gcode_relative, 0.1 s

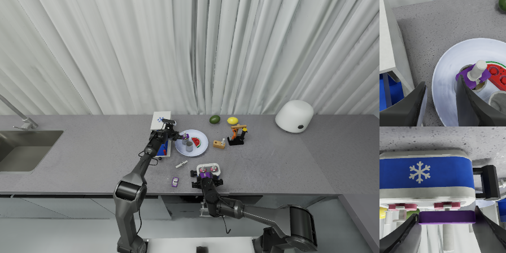R 272 -38 92, 80 7 -59, -8 100 1, 49. L 525 128 136, 69 -23 -69, -34 -94 -4, 30. Camera -64 31 822, 69 0 -73, -2 -100 -2

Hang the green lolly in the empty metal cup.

T1 G91 G1 X0.0 Y0.0 Z0.0 A0.0 B0.0 C0.0 S6.9
T2 G91 G1 X0.7 Y13.8 Z0.3 A0.0 B0.1 C-1.2 S30.0
